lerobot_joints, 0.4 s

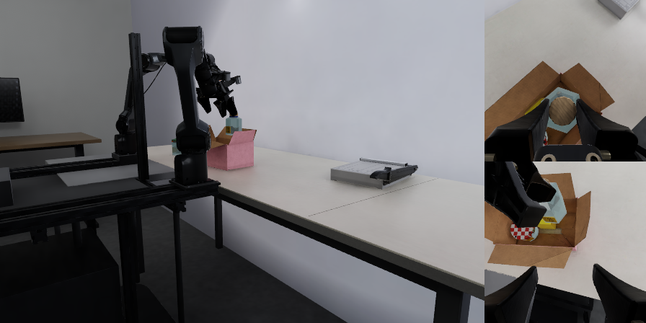R joints 57 61 -53 -16 59 50, 184 -129 232, 45 23 -86, 21 -97 -15, 72. L joints -50 106 -96 7 56 -13, 312 -61 222, 37 -32 -87, -64 -77 1, 34. Camera -471 -1174 271, 58 79 -18, 80 -60 -1
{"right_j1.pos": 57.2, "right_j2.pos": 61.4, "right_j3.pos": -52.9, "right_j4.pos": -16.5, "right_j5.pos": 59.4, "right_j6.pos": 50.5, "right_grip.pos": 72, "left_j1.pos": -49.9, "left_j2.pos": 105.9, "left_j3.pos": -96.0, "left_j4.pos": 6.6, "left_j5.pos": 55.6, "left_j6.pos": -13.5, "left_grip.pos": 34}

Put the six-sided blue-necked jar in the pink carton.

{"right_j1.pos": 57.2, "right_j2.pos": 61.4, "right_j3.pos": -52.9, "right_j4.pos": -16.5, "right_j5.pos": 59.3, "right_j6.pos": 50.5, "right_grip.pos": 72, "left_j1.pos": -51.1, "left_j2.pos": 107.4, "left_j3.pos": -97.5, "left_j4.pos": 8.4, "left_j5.pos": 55.0, "left_j6.pos": -16.7, "left_grip.pos": 0}
